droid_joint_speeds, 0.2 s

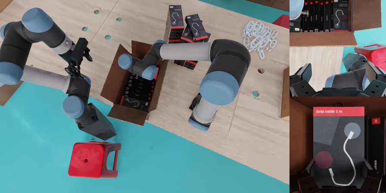R joints -175 -81 117 -118 -116 -191, 241 -19 132, 28 -35 -89, -86 32 -40, 67. L joints -209 -144 108 -69 -93 13, 104 255 436, -8 -25 -97, -94 34 -1, 85. Camera -308 15 1122, 35 -2 -94, -8 -100 -1

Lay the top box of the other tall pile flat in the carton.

[-0.01, 0.00, 0.00, -0.01, 0.00, -0.01, 0.35, 0.00, 0.00, 0.00, 0.00, 0.00, 0.00, 0.00]
